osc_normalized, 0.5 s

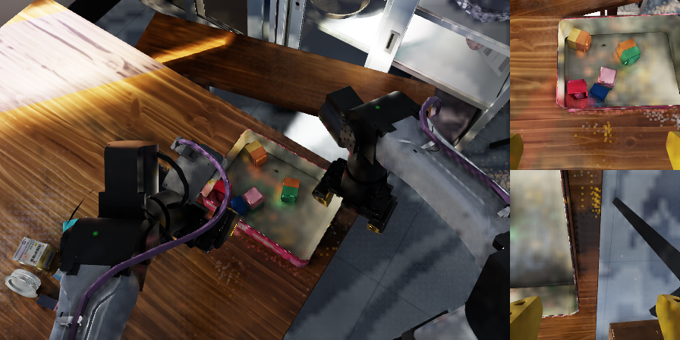R 253 -199 129, -13 3 -99, -79 -61 9, 71. L 330 33 203, 37 -54 -76, -81 -58 2, 92. Camera 70 39 812, 41 -15 -90, -33 -94 0

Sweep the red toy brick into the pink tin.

[-0.078, -0.055, 0.128, 0.000, -0.001, -0.001, -1.00, 0.000, 0.000, 0.000, 0.000, 0.000, 0.000, -1.00]
